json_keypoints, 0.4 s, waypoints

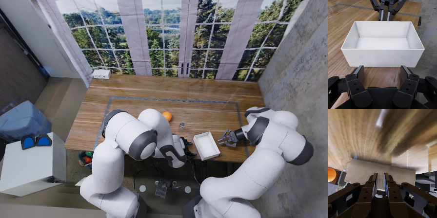R 406 -349 49, -18 82 -54, -92 -33 -20, 13. L 342 -158 41, 28 -77 -56, -94 -35 1, 67. Camera -91 20 1156, 55 3 -83, 6 -100 1
{"right": {"points": [427.0, -447.9, 113.7, 421.0, -343.6, 52.3, 390.4, -354.7, 45.5]}, "left": {"points": [308.1, -65.1, 108.6, 301.5, -173.3, 41.1, 382.9, -142.9, 40.5]}}

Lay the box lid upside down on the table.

{"right": {"points": [421.7, -434.2, 112.6, 415.7, -329.9, 51.1, 385.1, -341.0, 44.4]}, "left": {"points": [313.7, -79.6, 110.8, 307.3, -187.7, 43.3, 388.7, -157.3, 42.8]}}
